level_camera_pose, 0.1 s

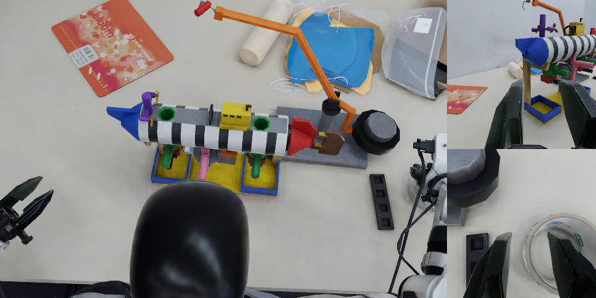R 381 813 423, 9 71 70, 99 1 -13, 28. L -294 703 333, 71 -21 67, 69 0 -72, 28. Camera 893, 0 87 50, 100 0 0
R595703356509571570599501487028 L427676333571479567569500428028

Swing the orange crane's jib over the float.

R596703355509571570599500487027
